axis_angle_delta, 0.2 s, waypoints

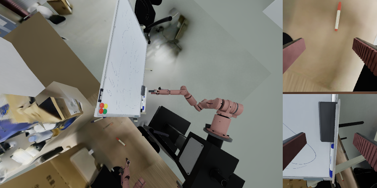R 526 -283 211, 83 43 -35, -35 -9 -93, 81. L 393 433 229, 29 -2 -96, 0 -100 2, 81. Camera 531 -131 1224, 6 -9 -99, -86 -51 -1

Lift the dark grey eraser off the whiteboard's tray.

right position: 0.0 1.3 -0.7; rotation: 0.79 0.61 0.05 0.5
